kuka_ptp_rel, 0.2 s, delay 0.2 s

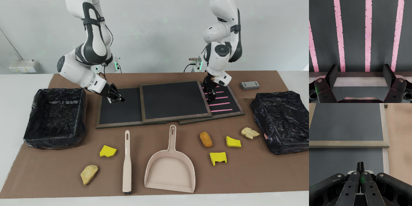R joints -58 -1 64 -127 46 119 -116, 501 -214 136, -7 61 -79, 99 10 -1, 0. L joints 25 -16 -49 -150 -16 140 -102, 401 285 28, 1 2 -100, 100 10 1, 81. Camera 1092 -55 889, -60 1 -80, 2 100 0

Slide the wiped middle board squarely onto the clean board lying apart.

R: GRIP(0.0)
L: PTP_REL {A1 0.43, A2 2.47, A3 -3.28, A4 2.08, A5 2.29, A6 0.76, A7 -5.06}
L: GRIP(80.3)
